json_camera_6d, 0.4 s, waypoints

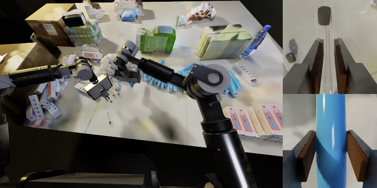R -64 -84 765, 11 17 98, 98 14 -14, 28. L -227 33 726, 17 61 77, -66 65 -37, 10. Base. Head 0 46. Camera 686, -5 -52 -85
{"right": {"position": [-0.064, -0.084, 0.765], "rotation": [0.158, -0.975, 0.154, 0.981, 0.137, -0.137], "gripper": 0.028}, "left": {"position": [-0.227, 0.033, 0.726], "rotation": [0.728, 0.451, -0.516, -0.664, 0.652, -0.366], "gripper": 0.010}, "base": [0.000, 0.000, 0.000], "head": [0.000, 0.798]}

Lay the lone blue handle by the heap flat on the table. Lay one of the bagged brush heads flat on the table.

{"right": {"position": [-0.064, -0.083, 0.765], "rotation": [0.157, -0.975, 0.155, 0.981, 0.136, -0.139], "gripper": 0.000}, "left": {"position": [-0.214, 0.031, 0.687], "rotation": [0.637, 0.526, -0.563, -0.754, 0.579, -0.312], "gripper": 0.000}, "base": [0.000, 0.000, -0.001], "head": [0.000, 0.797]}
